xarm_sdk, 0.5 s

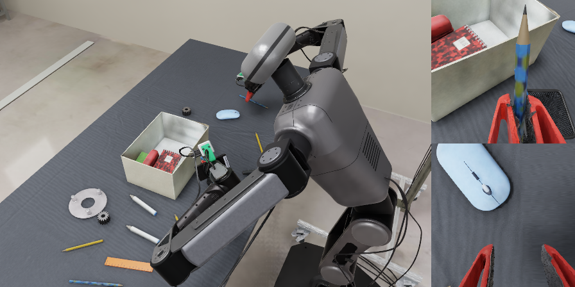R 330 -449 101, 31 6 -95, -7 -99 -9, 35. L 287 89 207, 61 -63 -48, -64 -75 16, 6. Camera -111 867 1127, 31 -66 -69, -91 -42 0
right.set_servo_cartesian([330.4, -448.9, 101.1, -174.9, -17.8, -5.7])
right.set_gripper_position(333)
left.set_servo_cartesian([287.0, 89.1, 207.3, 162.0, -59.5, -25.1])
left.set_gripper_position(59)

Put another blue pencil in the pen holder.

right.set_servo_cartesian([350.4, -551.3, 83.8, -179.7, -11.9, -12.8])
right.set_gripper_position(337)
left.set_servo_cartesian([311.3, 18.3, 209.5, 135.5, -72.2, 7.8])
left.set_gripper_position(0)
